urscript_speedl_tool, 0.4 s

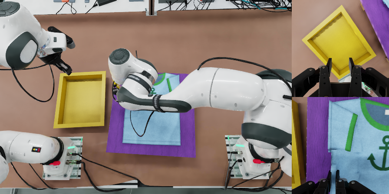R -121 852 294, -6 100 -2, 100 6 1, 11. L -386 703 372, 0 100 0, 82 0 -58, 40. Camera 1043, -3 95 32, 100 3 0

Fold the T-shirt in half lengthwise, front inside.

speedl(in_tool([-0.001, 0.118, -0.144, 0.03, 0.02, 0.01]), a=5) # right
rq_move(255) # right
speedl(in_tool([0.000, 0.000, 0.000, 0.00, 0.00, 0.00]), a=5) # left
rq_move(140) # left
